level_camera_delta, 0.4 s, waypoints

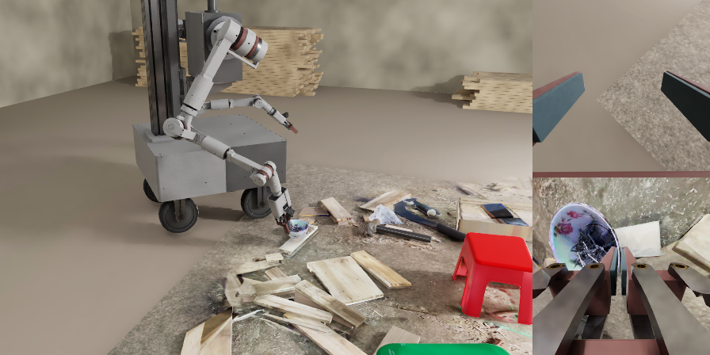R 86 873 1785, 24 93 29, -59 37 -71, 4. L 161 734 2799, 68 66 30, 39 2 -92, 78. Base. Camera 972, 0 34 94, 100 0 0

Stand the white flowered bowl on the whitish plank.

R496500498500500500496 L500500499500500500500 B500500499
